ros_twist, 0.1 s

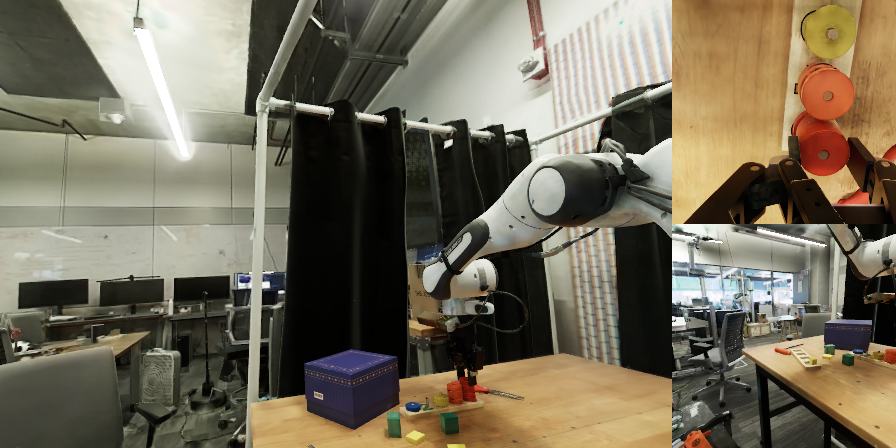R 672 -172 66, 0 0 -100, 100 -9 0, 36. Camera -44 499 369, 91 -40 14, -40 -92 -5

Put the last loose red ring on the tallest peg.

twist: {linear: {x: -0.006, y: 0.001, z: 0.000}, angular: {x: 0.00, y: 0.00, z: 0.00}}
gripper: {position: 0.000}
